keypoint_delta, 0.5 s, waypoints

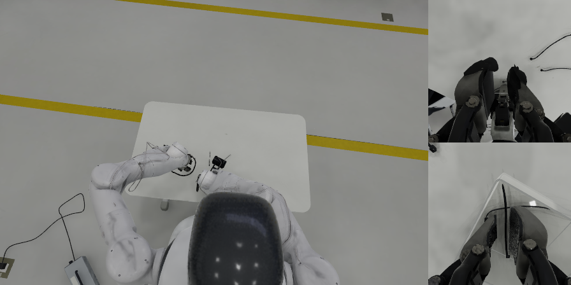R 22 1346 399, 8 95 31, 89 7 -45, 12. L -112 1254 458, 14 97 19, 57 -24 79, 10. Camera 1359, 2 91 42, 100 -2 0

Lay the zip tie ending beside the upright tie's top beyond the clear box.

R502505499510501493488499503 L500500500498501497503499504
